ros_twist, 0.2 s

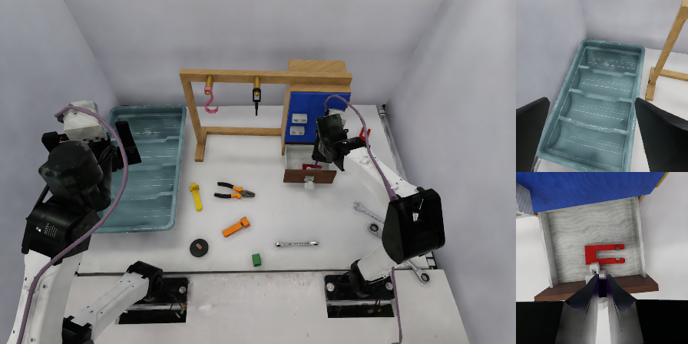R 393 -215 154, 68 -6 -73, -17 -98 -8, 9. L 232 330 436, 95 28 -15, 27 -96 -8, 93. Camera -167 10 942, 53 -2 -85, -2 -100 1

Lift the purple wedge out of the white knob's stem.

right_twist: {linear: {x: -0.023, y: -0.059, z: 0.038}, angular: {x: 0.41, y: 0.14, z: -0.48}}
right_gripper: {position: 0.000}
left_twist: {linear: {x: 0.000, y: 0.000, z: 0.000}, angular: {x: 0.00, y: 0.00, z: 0.00}}
left_gripper: {position: 0.093}
